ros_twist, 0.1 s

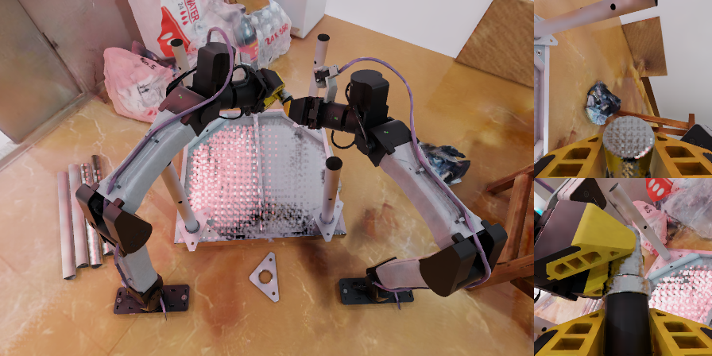R 349 -74 391, 52 82 -25, 58 -55 -60, 26. L 393 -44 405, 48 -80 -35, 3 -39 92, 27. Camera -145 4 900, 51 -2 -86, -4 -100 0

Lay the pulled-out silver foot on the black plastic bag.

right_twist: {linear: {x: -0.006, y: 0.006, z: 0.007}, angular: {x: 0.01, y: -0.01, z: 0.05}}
right_gripper: {position: 0.000}
left_twist: {linear: {x: 0.000, y: 0.000, z: 0.000}, angular: {x: 0.00, y: 0.00, z: 0.00}}
left_gripper: {position: 0.000}
